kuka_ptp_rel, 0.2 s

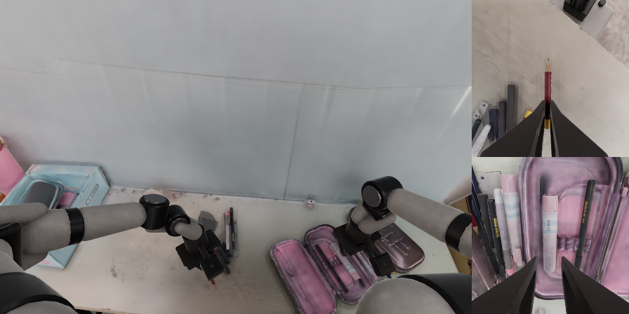R joints -46 64 -59 -99 -104 -66 -6, 365 -302 66, 0 1 -100, -38 92 1, 26. L joints -59 45 -83 -98 -14 -16 -62, 316 79 57, -29 -19 -94, -52 85 -1, 5. Camera -4 -13 792, 71 2 -70, 1 -100 -2

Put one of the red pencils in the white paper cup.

R: PTP_REL {A1 -0.50, A2 -1.72, A3 0.12, A4 0.27, A5 7.00, A6 -0.41, A7 -7.06}
L: PTP_REL {A1 -2.58, A2 1.19, A3 -0.42, A4 -2.06, A5 -2.48, A6 0.37, A7 -0.15}
L: GRIP(0.0)
